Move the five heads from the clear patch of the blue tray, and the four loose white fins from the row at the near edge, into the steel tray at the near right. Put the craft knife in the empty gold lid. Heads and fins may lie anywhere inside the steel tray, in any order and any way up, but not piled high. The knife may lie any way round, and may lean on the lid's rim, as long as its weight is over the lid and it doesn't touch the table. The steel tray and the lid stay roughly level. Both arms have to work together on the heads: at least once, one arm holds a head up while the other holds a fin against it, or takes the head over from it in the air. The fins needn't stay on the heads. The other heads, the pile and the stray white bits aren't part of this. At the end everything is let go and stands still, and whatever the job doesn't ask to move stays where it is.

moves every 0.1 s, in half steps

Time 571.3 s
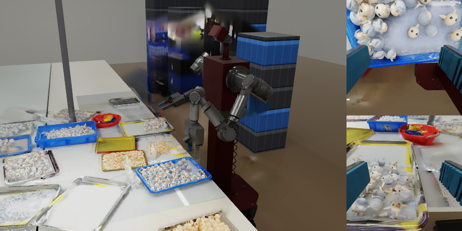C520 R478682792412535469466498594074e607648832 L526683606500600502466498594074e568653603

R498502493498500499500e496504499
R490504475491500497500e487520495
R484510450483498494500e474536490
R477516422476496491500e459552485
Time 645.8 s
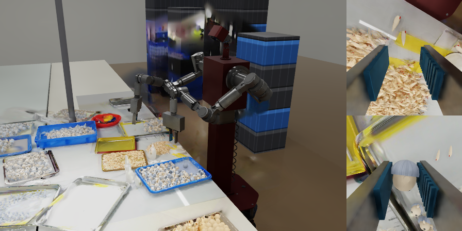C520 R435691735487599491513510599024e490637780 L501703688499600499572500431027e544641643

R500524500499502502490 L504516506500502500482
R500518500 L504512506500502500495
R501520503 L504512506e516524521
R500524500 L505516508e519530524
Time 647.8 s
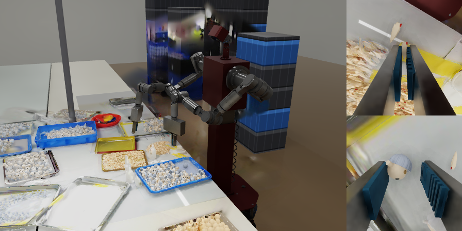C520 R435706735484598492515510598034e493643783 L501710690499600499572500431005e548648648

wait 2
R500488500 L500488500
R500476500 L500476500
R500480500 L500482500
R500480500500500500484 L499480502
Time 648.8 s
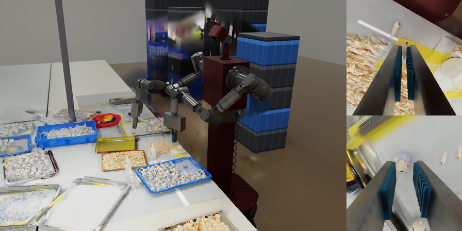C520 R435699735484598493515509598018e492641783 L502703689499600499572500431005e547645649

R500482500 L500480500
R500492500 L500492500
hold
hold
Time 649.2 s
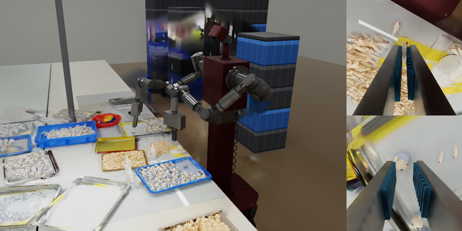C520 R435697735484598493515509598018e491640783 L502701689499600499572500431005e546645649

hold
L498502506502498501500e500500500
L493506521508490503500e503502499
L485508541517482506500e503506499
L478510560523474508500e505510498
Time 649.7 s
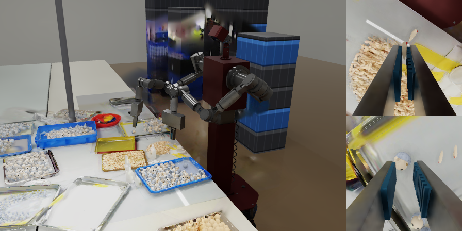C520 R435697735484599493515509598018e491640783 L499702696495600507579508439005e547645649

L477510577529466508500e507512498
L474506590536462507500e509514499
L473500597539458504500e511516500
L474492601542456500500e511516500
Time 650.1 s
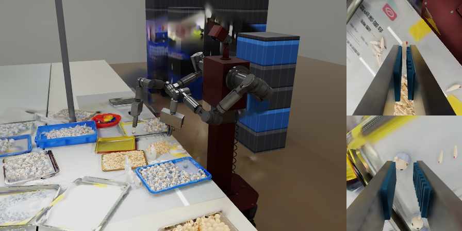C520 R435697735484599493515509598018e491640783 L493702715485594531592524470005e548648649

L477484600546456497500e512516496
L480476597547458494500e512518496
L483470589546460491500e511516498
L486466580544464490500e511516498
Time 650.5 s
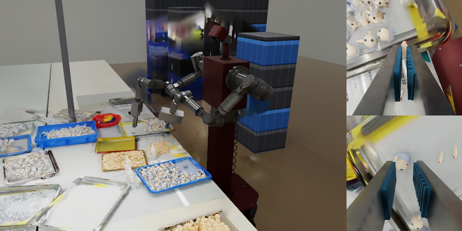C520 R435697735484599493515509598018e491640783 L489696735476580555597523509005e550651648

L488466568540470489500e510514497
L492468552534476489500e507510498
L495474538524484492500e506508500
L496486522515492495500e504504499
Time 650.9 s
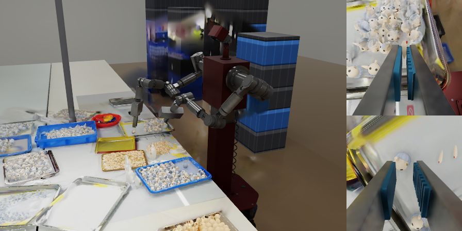C520 R435697735484599493515509598018e491640783 L487690745472568567595513527005e552653648

L499496508505496498500e501502498
hold
hold
hold
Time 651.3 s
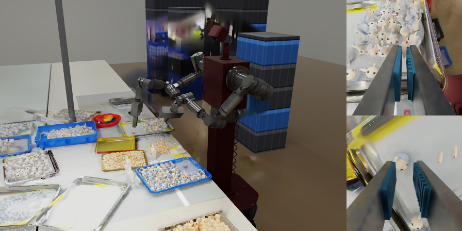C520 R435697735484599493515509598018e491640783 L487690746471567568595511529005e552653648

hold
L500512500501498498500
L500524500501494496500
L500518500501494496500e521522518
L502516501503494497500e524524521
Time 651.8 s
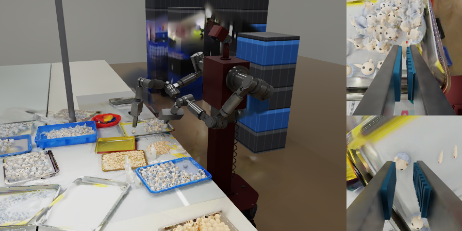C520 R435697735484599493515509598018e491640783 L487694746470567568594509532005e555656650

L502524501504494495500
L502518501
L500516500501494496500
L500524500502492494500e520516516
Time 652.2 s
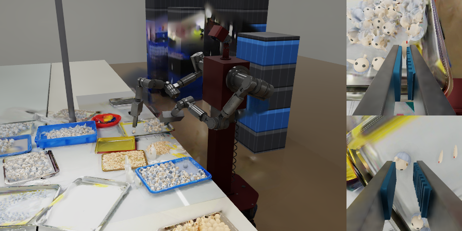C520 R435697735484599493515509598018e491640783 L488697746470567568593506535005e557658651

L502518501501496496500e517514517
L501518503501496496500
L499524502502492494500
L500518500501494496500
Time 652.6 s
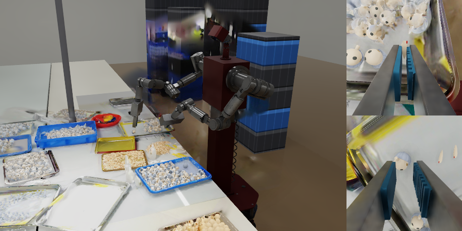C520 R435697735484599493515509598018e491640783 L488702746469567567592502540005e560660654

L502514501
L502516501
L500514500
L500510500
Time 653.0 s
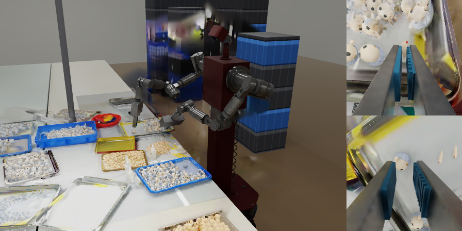C520 R435697735484599493515509598018e491640783 L488704746469567567591502541005e561661654

L500504500500500500512
L500500500502500501512
L500486500502500501505
L500476500
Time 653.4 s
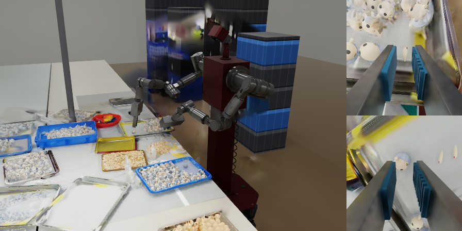C520 R435697735484599493515509598018e491640783 L488704746469567567591501541016e561661654

L500484500
L500482500500502500516
L500476500500500500516
L500480500500500500505
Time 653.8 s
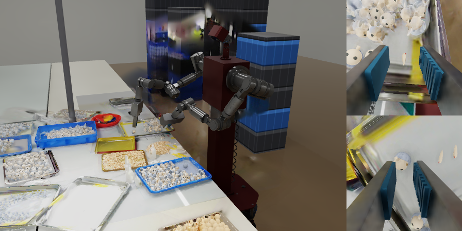C520 R435697735484599493515509598018e491640783 L488701746469567567591501541032e560661654

L500480500
L500474500
L500480500
L500494500
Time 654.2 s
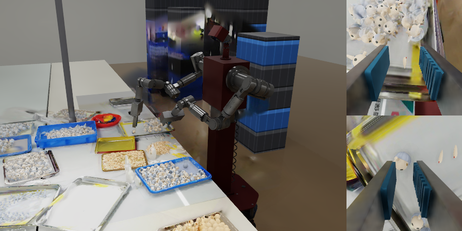C520 R435697735484599493515509598018e491640783 L488696746469567567591501541032e559660653

hold
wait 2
L498500493498498499500e500500500
L493502472497496497500e502502494
L488508440494492494500e505506485
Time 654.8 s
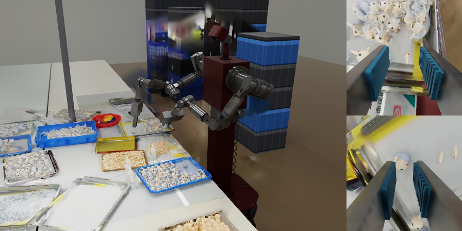C520 R435697735484599493515509598018e491640783 L488696744469568567591500542032e560660653

L482512408491486490500e508510477
L482514381488482487500e511512470
L485516354486478486500e513514464
L491516331485476484500e517516459
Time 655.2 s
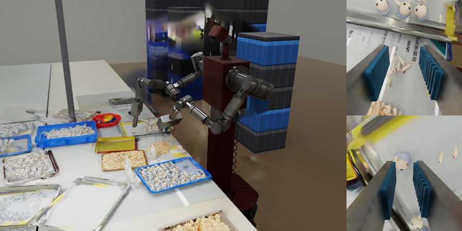C520 R435697735484599493515509598018e491640783 L484699715467577554583497555032e562663646

L500514311482472481500e516514457
L514510297482468481500e518514456
L531506290482466481500e523514455
L550502291482466481500e523512455
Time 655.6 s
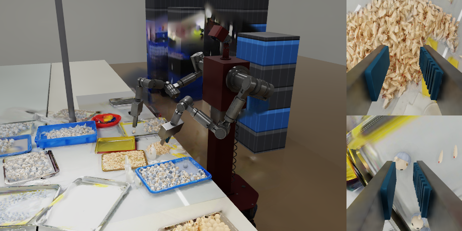C520 R435697735484599493515509598018e491640783 L486700677468587538570495571032e565665638

L565496298482466481500e522510457
L579492312482464479500e521506459
L587488330484466479500e521504461
L589484354487468483500e520504467
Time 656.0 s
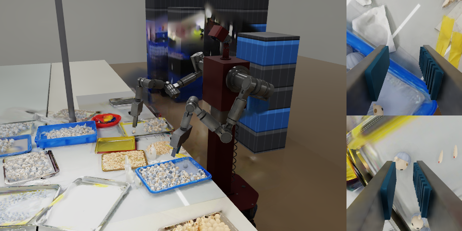C520 R435697735484599493515509598018e491640783 L505699634476595518546495589032e571667628

L585484382490472486500e519504471
L575486410491476488500e517502476
L557488436495482492500e512502483
L534494464498490495500e505500491
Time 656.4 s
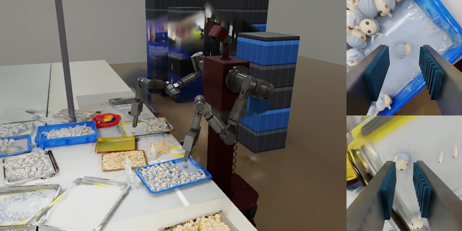C520 R435697735484599493515509598018e491640783 L518696617481598509531497595032e573667624

L513498488e503500497
hold
hold
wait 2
R505498487498496499500e499496496
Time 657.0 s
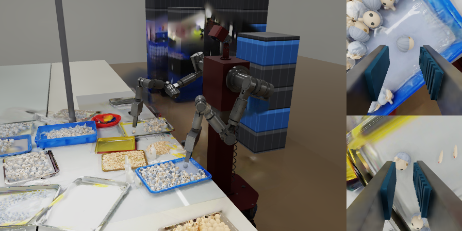C520 R435697735484599493515510598018e491640782 L519696616481598509531497595032e574667624

R525492454496490501500e502494488
R557486414496482501500e507490475
R591484384496474501500e513484464
R625490371496468499500e518482457
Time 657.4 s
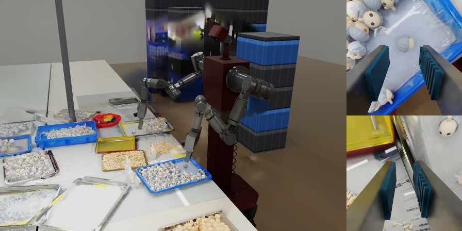C520 R450694716486598487501513599018e493638777 L519696616481598509531497595032e574667624

R656500376499464496500e521482454
R676512396503462492500e524480451
R682526426508464490500e525482454
R674534459514468490500e526484458
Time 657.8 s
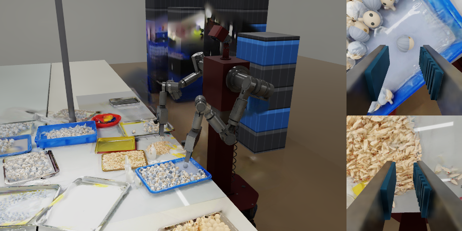C520 R486698696495599488476510597018e498634768 L519696616481598509531497595032e574667624

R650536484515474493500e524486464
R613532500513480494500e518492475
R566520507508488496500e511496487
R526506503e503498497
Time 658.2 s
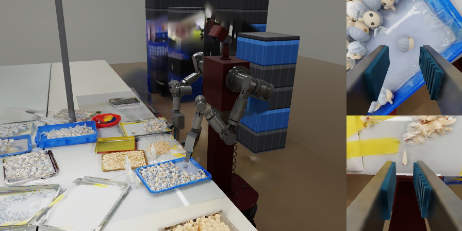C520 R506703696500600495465505594018e501632763 L519696616481598509531497595032e574667624

R504502501
R500500500
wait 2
R494508498 L498506499
R489516496 L497512501
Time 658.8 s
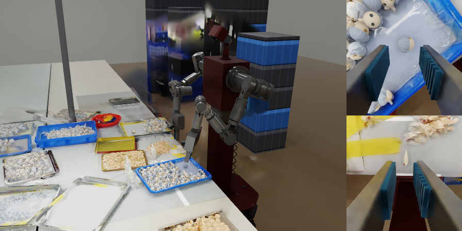C520 R506703695500600495465505594018e502633762 L519696616481598509530497595032e574668624

R489520494502502501500 L497516503
R489520494e522520491 L497516503
R495520496e518524496 L495516502
R502520501 L496516501
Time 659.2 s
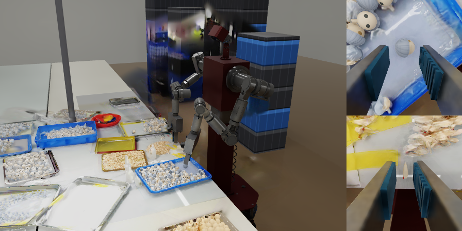C520 R503707694499600496466504594018e504635761 L518699616481598509530497595032e576669624

R502514501 L496520501
R500510500 L495526502
R500506500 L497520503
R500506500 L497516501
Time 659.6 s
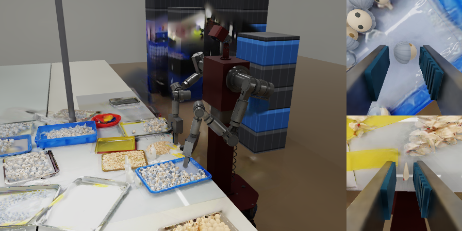C520 R504709694499600496466504594018e505636761 L517704617481598509530497595032e578670625

R500506500 L497516501
L499514502
L499510502
R500502500500500500488 L500506500500500500482e498502512
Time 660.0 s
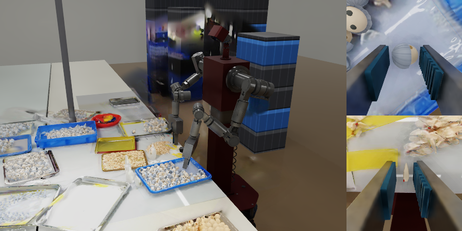C520 R504710694499600496466504594012e505636761 L517706617481598509531498595028e579671625

R500502500500500500488 L500502500500500500482e496500511
L500500500500500500492
L500500500500500500492
L500500500500500500492
hold
R500490500 L500488500
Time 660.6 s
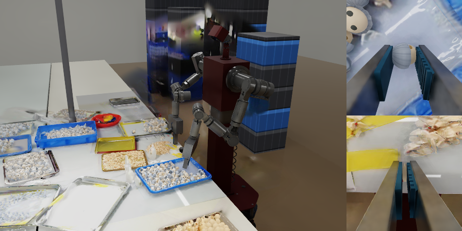C520 R504710694499600496466504594004e505636761 L517706617481598509531498595023e578671626

R500482500 L500476500
R500486500 L498480499
R500484500498500499500 L497480501
R500480500e501508504 L499474502
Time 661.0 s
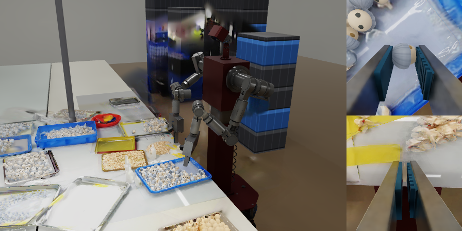C520 R505708694500600495465504593004e504636762 L518703617482598508531498595023e576670626

R498486499e506510502 L500480500
R500486500 L500480500
R500482500498500499500 L500476500
R500486500e501508504 L498480499
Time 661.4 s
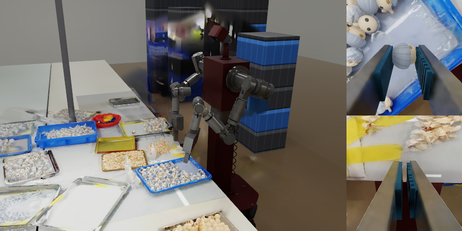C520 R504704694500600494465505594004e504636762 L518697617482598508531498595023e573668626

R499484502e504508501 L498480499
R498480499497500501500 L500474500
R500486500 L500480500
R500494500 L499492502
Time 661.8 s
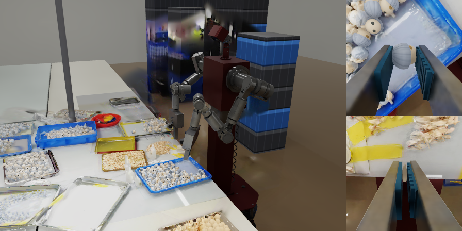C520 R504701694500600493465506593004e504636762 L518694617482598508531498595023e570666625

hold
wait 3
R474498508501508503500e496500505
R403496533503528510500e482502519
R320490573506552519500e465504538
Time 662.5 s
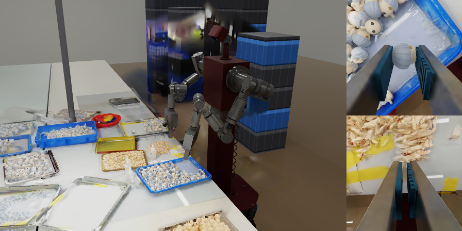C520 R490700699494600495479504598004e501636766 L518693617482598509531497595023e570666625

R265484626510570525500e455504554
R254478679516580527500e453504566
R279476718520582526500e454502568
R327476725520576522500e461502567
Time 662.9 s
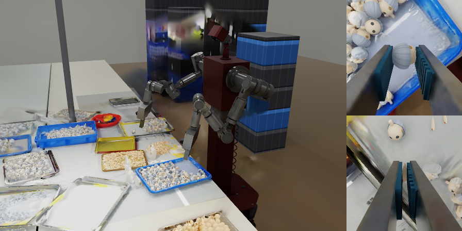C520 R443696738478596516535493593004e492637778 L518693617482598509531497595023e570666625

R383478694518562515500e471500556
R438486624512538509500e484498532
R479494548505514504500e493500512
R497498509
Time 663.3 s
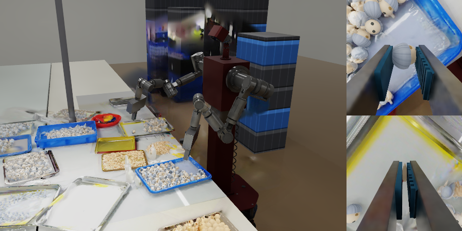C520 R430693760477593528557489582004e489637785 L518693617482598509531497595023e570666625

hold
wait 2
L494500504e500500500
L479504518501506503490e497500503
L456506539502512507490e495498509
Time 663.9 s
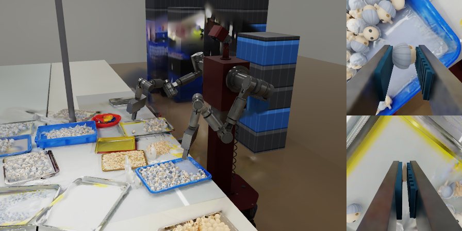C520 R430693760477593528557489582004e489637785 L516694618481598509532497595023e570666626

L437508562504516512490e491498514
L424510585506520513490e488498517
L418510609508522513490e484496520
L416510631511524517490e485496524
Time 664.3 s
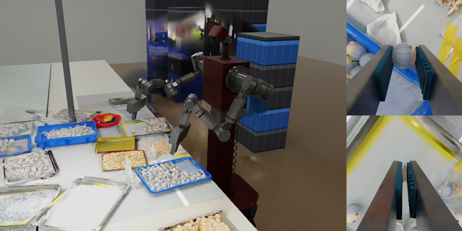C520 R430693760477593528557489582004e489637785 L498696639472594518547497588023e567665630

L420510652512526519490e484496526
L428508670515528518490e483494528
L442506683517530517490e480490531
L457504691517528517490e482490532
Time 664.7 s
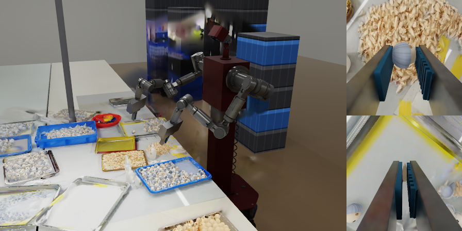C520 R430693760477593528557489582004e489637785 L484698676466587535564495576023e563663636

L473502692518526515490e482490532
L490502688519526513490e484490532
L504500678519524513490e487490531
L517500666519520511490e487490529
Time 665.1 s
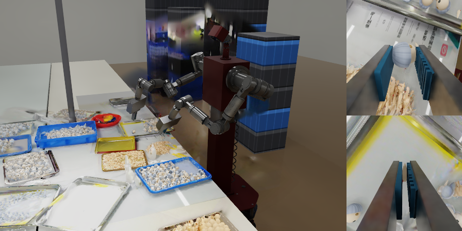C520 R430693760477593528557489582004e489637785 L482698715465578552577492563023e560661643

L523500647516518508490e490490528
L526500627514518507490e490490528
L528498606512514507490e492492523
L526500582511510506490e494492517
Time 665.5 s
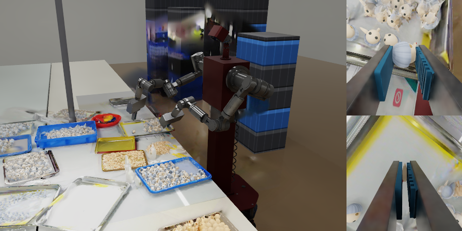C520 R430693760477593528557489582004e489637785 L487698738468571563584491554023e558659648

L519500558507508505490e495494513
L512500532504504501490e497496509
L504500512e499498504
hold
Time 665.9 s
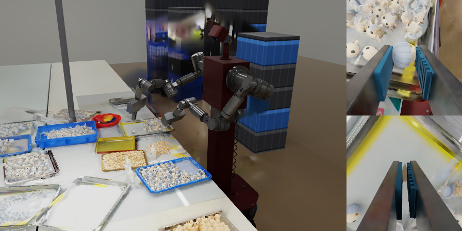C520 R430693760477593528557489582004e489637785 L490698746469568566586490550023e557659649

hold
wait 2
R500512500499498497500 L500504500
R500526500497496497500 L500508500
R500524500497496497500 L500508500
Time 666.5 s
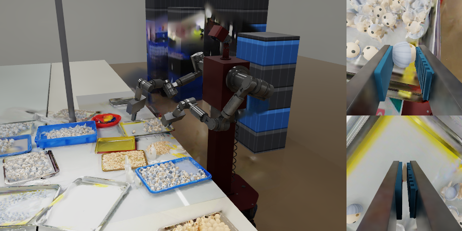C520 R430695759478594527555490583004e489638785 L489699746469568566586490551023e558659650

R502522501497494497500 L500508500e522516523
R500526500497494497500 L500510500e525518526
R500524500 L502508501
R500522500499496497500 L500508500
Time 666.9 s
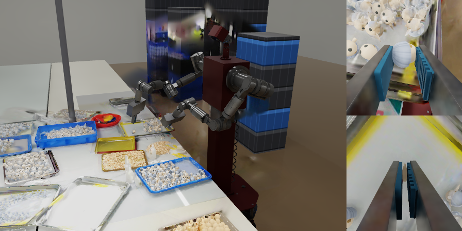C520 R430700759478595524552490585004e489640787 L489700746469568567586490550023e561661653

R500526500497492497500 L500510500500498500490
R502522501497494497500 L500508500e513508511
R501520503 L500512500
R500518500 L500516500
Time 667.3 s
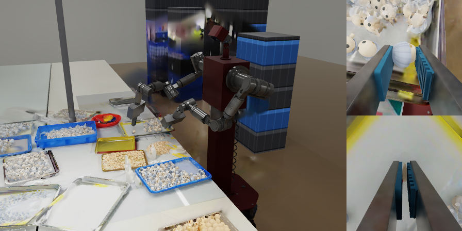C520 R430704759479595522549491587004e490641788 L489702746468568566585490551023e562662654

R500514500e510510491 L502514501
R500512500e510510491 L500512500
R501506498500500500513 L500506500500500500514
R500500500500500500513 L500500500500500500510
